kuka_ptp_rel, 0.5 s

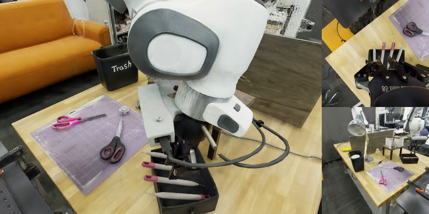R joints 0 27 -29 -129 22 137 -9, 405 -230 115, -20 15 -97, 63 78 -1, 32. Camera 190 -381 486, 61 51 -61, 64 -77 -1

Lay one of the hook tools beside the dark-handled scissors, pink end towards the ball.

PTP_REL {A1 -1.00, A2 2.40, A3 1.77, A4 -0.16, A5 1.71, A6 2.56, A7 -1.18}
GRIP(31.6)
